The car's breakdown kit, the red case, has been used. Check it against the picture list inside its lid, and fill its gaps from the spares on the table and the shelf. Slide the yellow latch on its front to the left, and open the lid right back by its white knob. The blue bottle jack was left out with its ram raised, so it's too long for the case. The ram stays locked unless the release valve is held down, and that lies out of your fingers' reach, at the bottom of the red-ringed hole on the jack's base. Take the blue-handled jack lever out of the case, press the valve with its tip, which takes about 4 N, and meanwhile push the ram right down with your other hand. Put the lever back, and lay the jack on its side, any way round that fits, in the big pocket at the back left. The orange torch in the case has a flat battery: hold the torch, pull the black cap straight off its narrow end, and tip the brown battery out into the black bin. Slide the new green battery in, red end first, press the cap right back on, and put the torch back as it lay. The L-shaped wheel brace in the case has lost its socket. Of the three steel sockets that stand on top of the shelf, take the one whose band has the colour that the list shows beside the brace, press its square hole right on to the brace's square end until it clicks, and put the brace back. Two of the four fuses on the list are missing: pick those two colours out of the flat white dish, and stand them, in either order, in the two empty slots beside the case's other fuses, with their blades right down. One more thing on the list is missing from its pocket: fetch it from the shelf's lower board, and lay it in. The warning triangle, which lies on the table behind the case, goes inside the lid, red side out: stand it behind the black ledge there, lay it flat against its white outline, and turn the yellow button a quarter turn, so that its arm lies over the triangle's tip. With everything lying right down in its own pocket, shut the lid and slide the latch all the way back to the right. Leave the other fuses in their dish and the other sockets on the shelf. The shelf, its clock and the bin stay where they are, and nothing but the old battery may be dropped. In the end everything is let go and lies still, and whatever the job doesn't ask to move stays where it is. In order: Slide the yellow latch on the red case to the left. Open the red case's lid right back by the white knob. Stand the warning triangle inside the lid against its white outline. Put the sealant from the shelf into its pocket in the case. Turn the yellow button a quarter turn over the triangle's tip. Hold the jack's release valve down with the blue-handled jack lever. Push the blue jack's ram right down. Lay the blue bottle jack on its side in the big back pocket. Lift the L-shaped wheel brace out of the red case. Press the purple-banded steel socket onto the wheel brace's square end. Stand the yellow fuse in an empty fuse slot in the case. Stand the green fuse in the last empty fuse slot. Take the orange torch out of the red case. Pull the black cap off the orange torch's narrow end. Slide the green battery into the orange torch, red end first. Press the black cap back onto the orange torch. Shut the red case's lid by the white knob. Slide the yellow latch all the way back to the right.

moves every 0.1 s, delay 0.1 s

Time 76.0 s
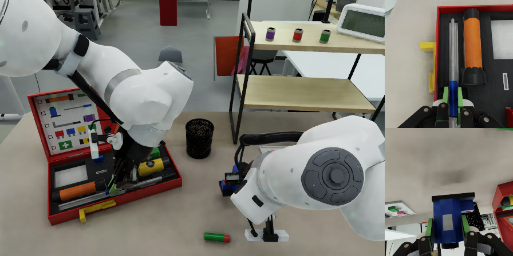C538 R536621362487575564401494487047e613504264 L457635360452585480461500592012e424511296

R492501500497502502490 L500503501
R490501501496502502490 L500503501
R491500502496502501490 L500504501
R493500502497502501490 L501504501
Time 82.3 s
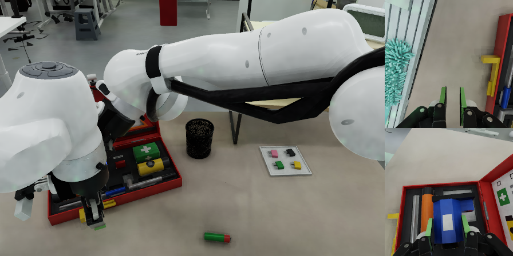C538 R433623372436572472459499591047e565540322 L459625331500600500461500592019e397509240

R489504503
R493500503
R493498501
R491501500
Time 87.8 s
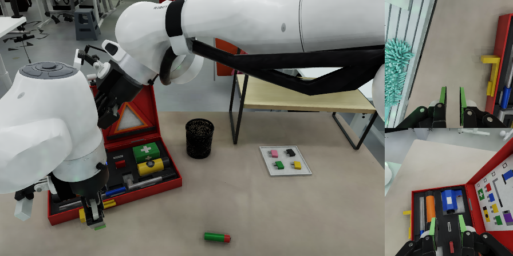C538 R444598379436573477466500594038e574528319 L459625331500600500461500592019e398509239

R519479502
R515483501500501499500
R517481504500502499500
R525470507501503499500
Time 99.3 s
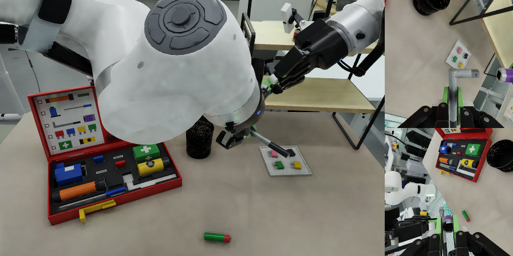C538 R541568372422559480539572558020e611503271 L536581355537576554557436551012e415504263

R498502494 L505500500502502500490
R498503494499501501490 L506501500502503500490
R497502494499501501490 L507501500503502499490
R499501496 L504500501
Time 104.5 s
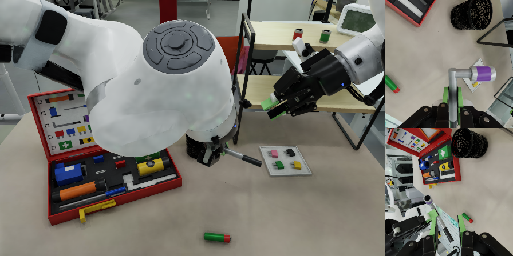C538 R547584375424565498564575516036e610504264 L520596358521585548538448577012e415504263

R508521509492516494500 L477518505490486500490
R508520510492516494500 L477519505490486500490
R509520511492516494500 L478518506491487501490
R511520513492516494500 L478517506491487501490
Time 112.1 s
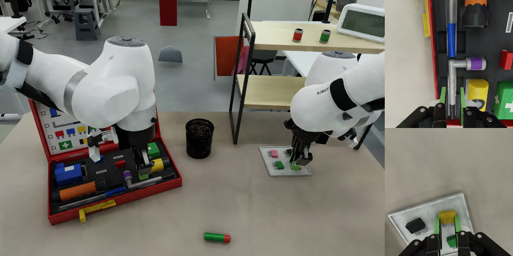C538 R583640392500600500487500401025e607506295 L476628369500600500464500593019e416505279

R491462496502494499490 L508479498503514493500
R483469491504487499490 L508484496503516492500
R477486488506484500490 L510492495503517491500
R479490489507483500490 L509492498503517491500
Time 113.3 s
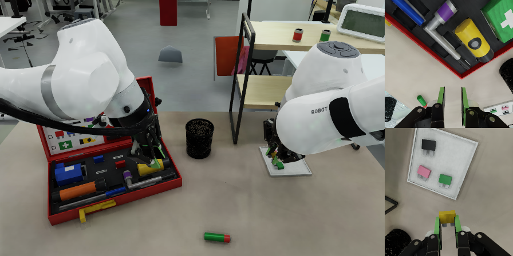C538 R559623380495597524551524418025e602504269 L488614367536593500534487593024e412504272

R478490489507483499490 L511489497503517491500
R477490489507483499490 L511489497503517491500
R478490489507483500490 L511489497502517491500
R478491489507482500490 L511488497502518491500
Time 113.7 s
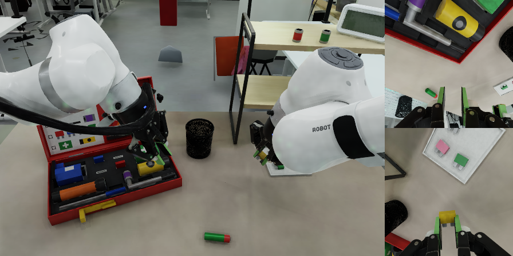C538 R549620376489594532571530436025e604504264 L491611366546588495553477581024e411504274

R478490490507482500490 L511488498502518491500
R478489490507483500490 L511489497502518491500
R478490489507483499490 L511488497502518491500
R478490489507483499490 L511488497503517491500
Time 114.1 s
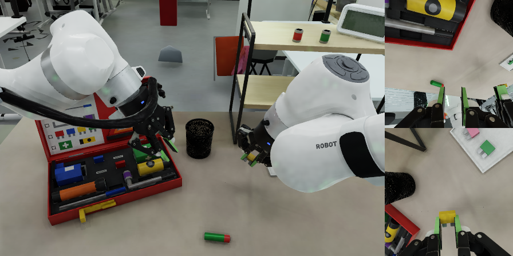C538 R540617371481591537585535460025e608504261 L495607365554583485569466564024e412504277

R477490489507483500490 L510488497503517492500
R478490490507482500490 L510488497502518492500
R478490489507482500490 L511488498502518491500
R478490490507483499490 L511488499502518491500
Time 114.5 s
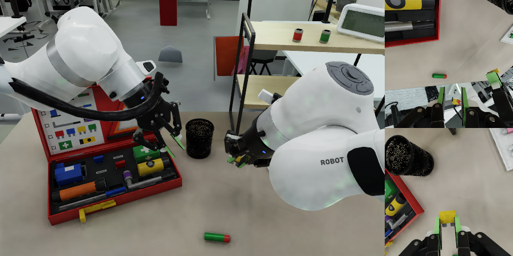C538 R530614366471587540592536487025e611504261 L499603365558577474578455543024e414505282

R477490490507483499490 L508490497503517491500
R477490490507483500490 L506491497502517491500
R477491490506482500490 L503494498502517491500
R478492491506483500490 L502495499502518492500
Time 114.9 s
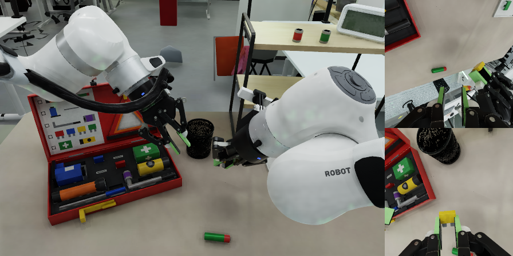C538 R521611361462583540592535515025e614504264 L502601364560571463580444521024e416507288

R486493495504490500490 L502495500501511495500
R488494496504490500490 L501495499501511495500
R489494496506486499490 L500495497503514493500
R490494496504489500490 L501495499501511495500
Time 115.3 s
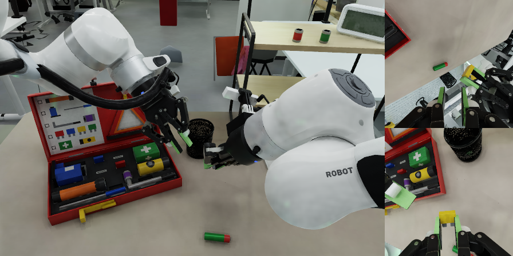C538 R515609358456581538588532534025e616503267 L502600363558567454577436504024e419509293

R493495498504489500490 L501496500501511495500
R492495498506485500490 L501494498503516493500
R493495498503490501490 L500495499501511495500
R495497499503491500490e504500506 L501496501501509496500
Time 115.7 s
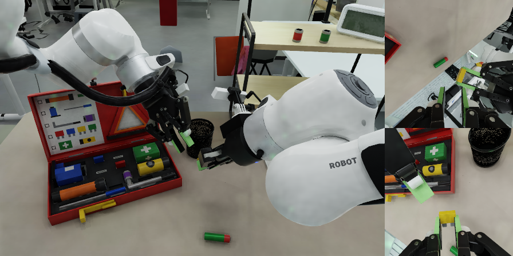C538 R513608357450579536582530549025e619503272 L503600363555565448572431492024e421511298

R494495498505488499490e504500505 L501495497502511495500
R492494498504489501490 L501494497502512495500
R493495498504489501490 L500496500502512495500
R494495498505487500490 L500496499502513494500
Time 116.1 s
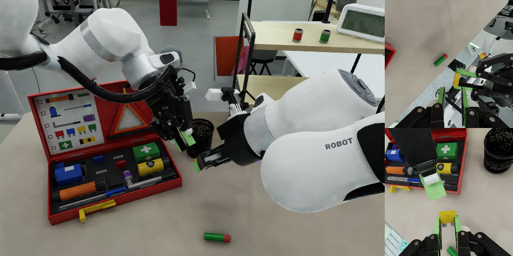C538 R511608356446577532573525564025e621504276 L503599363551563441564427478024e423513303

R493494497504488500490 L501495498501512495500
R496494499501494501490 L501495499500506498500
R498496500 L499496499
R499496499 L498496499
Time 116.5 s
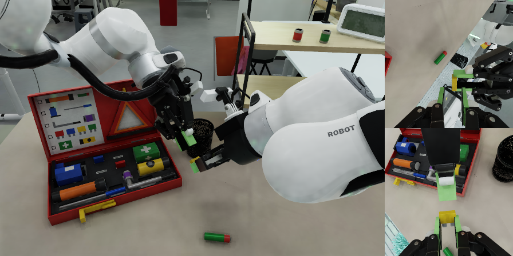C538 R509607355443577529566522572025e624504279 L504599363548561437559424471024e424515306

R499496500 L499497498
R499496500 L499497498
R499496500 L500497498
R499498499 L499497498
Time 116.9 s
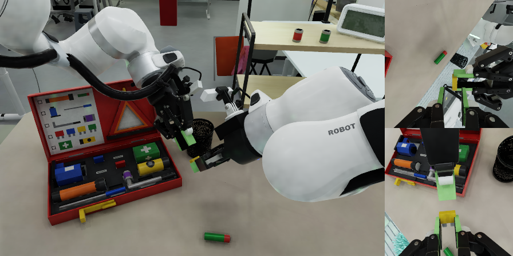C538 R509606355442576529566523572025e624504279 L503599363548561437559424471024e424515306

R500499500
hold
hold
hold
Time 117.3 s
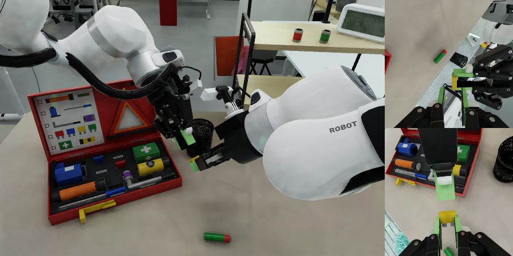C538 R509606355442576529566523572025e624504279 L503598363548561437559424471024e424515305

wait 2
L504504496
L508507492
L510508491
L506504496
L503503498
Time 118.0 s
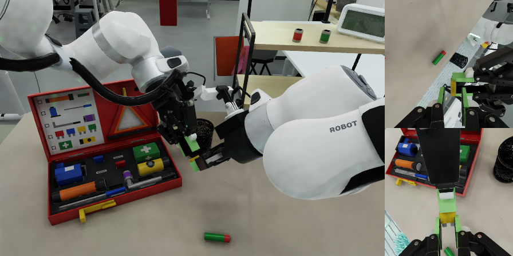C538 R509606355442576529566523572025e624504279 L506600360547561437559425471024e424515305

L503504497
L505505495
L505504495
L505504496
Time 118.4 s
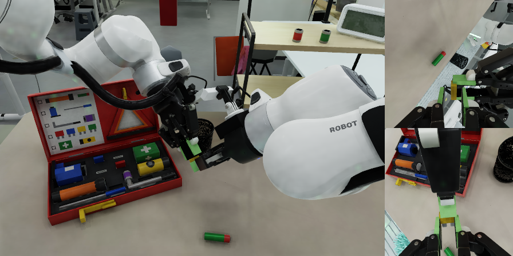C538 R509606355442576529566523572025e624504279 L507602359547561437559425471024e425515304

L503503497
L503502499
L502501500
L502501500500500500476
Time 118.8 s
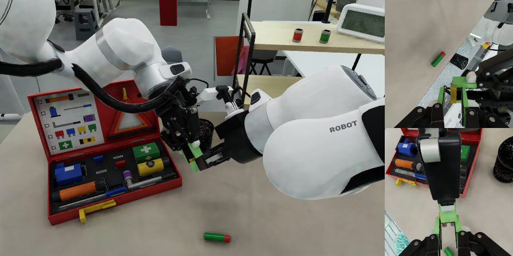C538 R509606355442576529566523572025e624504279 L508603357547561437559425471024e425514304

L502501500500500500476
L501501500500500500479
L501501501500500500487
L501501501500500500492
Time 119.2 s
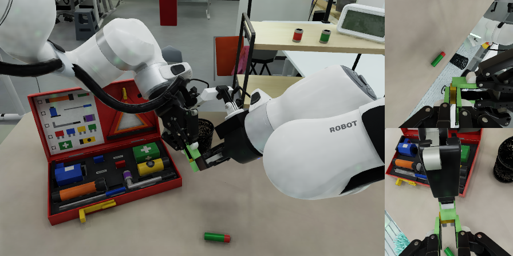C538 R509606355442576529566523572025e624504279 L508603357547561437559425471008e425514304

L501500501500500500492
R500499500500500500514 L501500501501500500492
R500499499500500500511
R500499499500500500511
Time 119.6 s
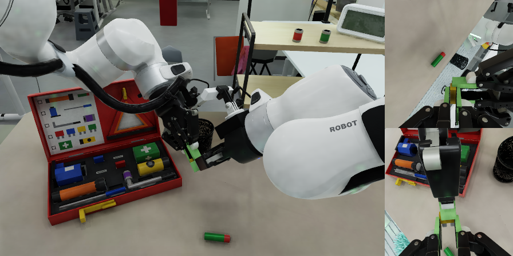C538 R509606356442576529566523572032e625504279 L508603358547562437559425471008e425515304

hold
R510489496
R519478491
R516481491
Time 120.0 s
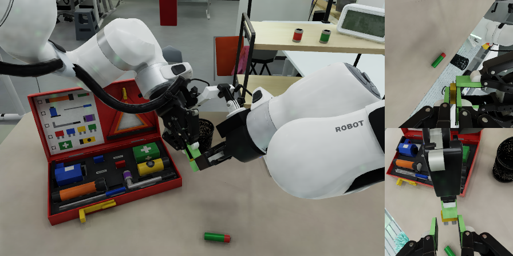C538 R511603355442576529566523572036e626504277 L508603358547562437559425470008e425515304

R518495498500497494500
R518505506500493489500
R526505512499492486500 L492498506502501500492
R525505512499490487500 L485496514504502501492
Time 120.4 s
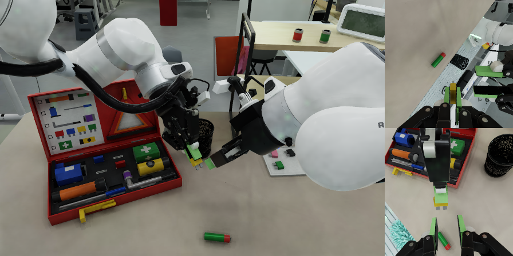C538 R520601355449583524562515577036e631505268 L507603358547562437559425469008e425514304

R523511512499490487500 L478500518507504503492
R522512514499491487500 L478507516509506504492
R522511515499491487500 L479512513511507504492
R521511515498490487500 L479511515511506504492
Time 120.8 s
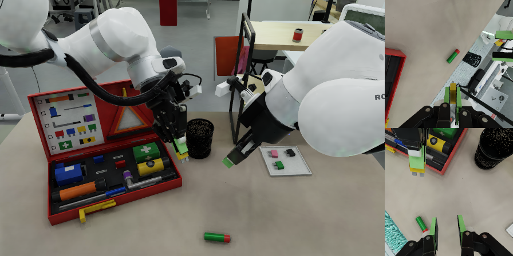C538 R530606360463591517552505585036e628505269 L498605365539572442559433456008e424514303

R521512516498490488500 L477510514511506504492
R520512517498490489500 L478511514511506504492
R519513516498490490500 L478512514511506504492
R519513516498491491500 L478511514511506504492
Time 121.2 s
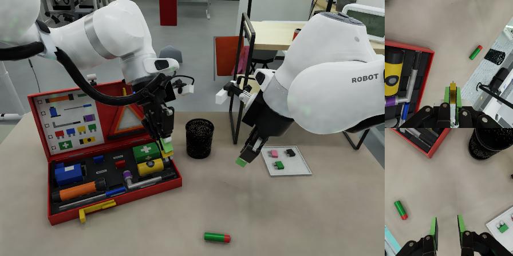C538 R538611366476597510539500592036e623504274 L488609370529582452558445441008e422513301

R520512517498491491500 L478511515511506504492
R519513517498490492500 L478511514511506504492
R518513517498490493500 L478511514511506504492
R518513518499490494500 L478512514511506504492
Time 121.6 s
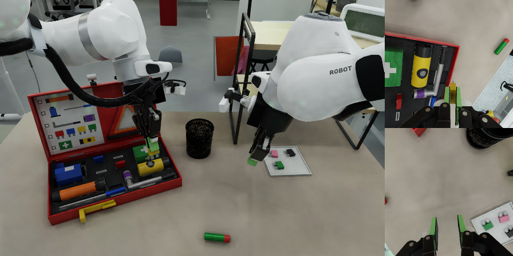C538 R546616373486599505526499597036e617504280 L479614376520591463555458428008e421511299

R519513517499490494500 L478512515511506504492
R519512517498491494500 L478511515511506504492
R519513518498491495500 L478511514511506504492
R518512518499490496500 L478510514511506504492
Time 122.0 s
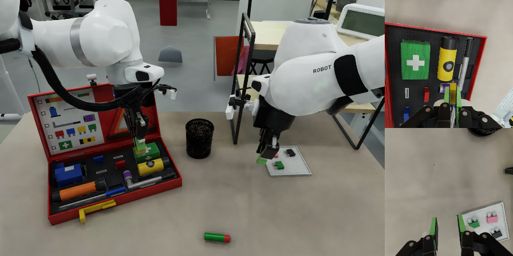C538 R554621380494600502512499599036e611504285 L469618382511596476550474418008e419510296

R519512516499490497500 L478511514512506504492
R520512516499490497500 L477511515512506504492
R512507511499494498500 L487507508507503502492
R510506509500496498500 L489506507505502502492
